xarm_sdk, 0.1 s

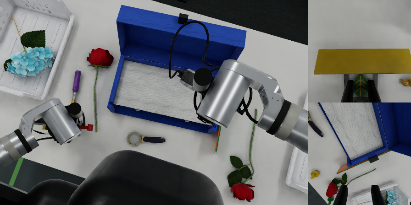R 365 -122 277, 13 -6 -99, 95 -28 14, 38. L 186 323 30, -3 21 -98, 98 18 1, 23. Camera 168 -9 1071, 19 6 -98, 30 -95 0
right.set_servo_cartesian([365.1, -122.3, 277.4, 171.7, 0.9, 73.5])
right.set_gripper_position(355)
left.set_servo_cartesian([185.9, 323.1, 29.6, 179.7, -12.0, 100.2])
left.set_gripper_position(210)

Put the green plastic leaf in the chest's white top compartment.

right.set_servo_cartesian([365.0, -122.2, 277.1, 171.8, 0.8, 73.6])
right.set_gripper_position(350)
left.set_servo_cartesian([185.2, 322.7, 47.4, 179.8, -12.0, 100.1])
left.set_gripper_position(169)
